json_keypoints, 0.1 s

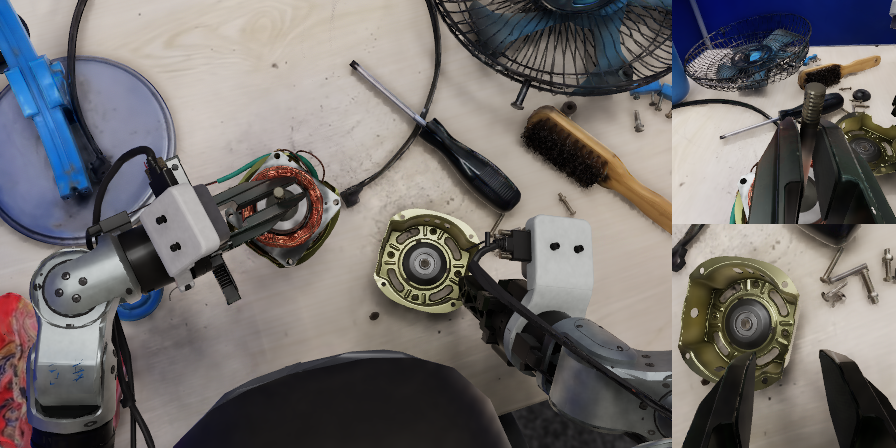R 151 -142 56, 52 12 -84, -30 -90 -32, 34. L 254 6 146, 23 -96 -17, -97 -21 -11, 8. Camera 113 5 709, 19 -5 -98, -25 -97 0
{"right": {"points": [88.5, -156.1, 157.5, 159.3, -117.5, 64.7, 143.1, -165.6, 47.8]}, "left": {"points": [226.7, 121.6, 166.3, 240.3, 3.5, 144.4, 267.2, 9.3, 147.6]}}

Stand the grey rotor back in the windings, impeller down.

{"right": {"points": [88.5, -156.2, 157.5, 159.2, -117.9, 64.5, 143.2, -165.5, 47.8]}, "left": {"points": [227.0, 120.5, 157.7, 244.0, 3.3, 135.9, 263.4, 7.4, 138.1]}}
